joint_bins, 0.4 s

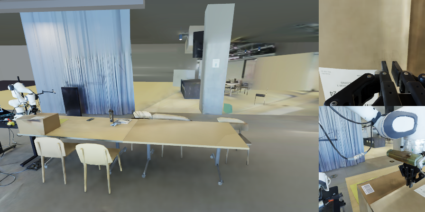R joints -37 12 16 -114 -3 126 -25, 550 -218 306, 0 -1 -100, -9 100 -1, 13. Camera 2949 -2300 1130, -14 95 -27, 99 14 0

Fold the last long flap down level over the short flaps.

123 92 124 125 138 96 116 207
